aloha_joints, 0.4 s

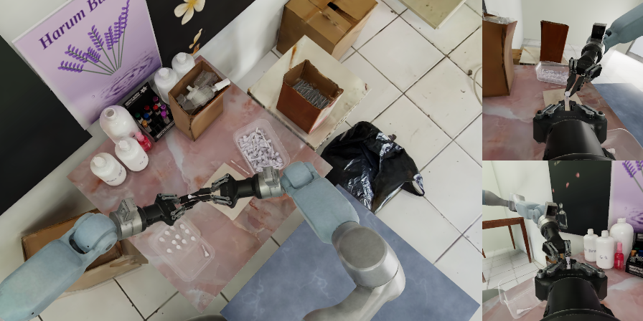R joints -153 -20 80 73 94 36 -65, 470 -282 141, 32 93 -19, 94 -34 -9, 9. L joints -17 -79 70 -75 -78 15 18, 469 -289 103, 2 -86 -51, -98 -11 16, 12. Camera 213 -298 1233, 26 -13 -96, -44 -90 0
[-0.303, -1.376, 1.230, -1.307, -1.353, 0.270, 0.321, 0.11, -2.673, -0.345, 1.389, 1.266, 1.645, 0.624, -1.142, 0.09]

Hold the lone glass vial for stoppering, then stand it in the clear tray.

[-0.303, -1.376, 1.230, -1.307, -1.353, 0.270, 0.321, 0.00, -2.695, -0.356, 1.388, 1.245, 1.661, 0.641, -1.156, 0.00]
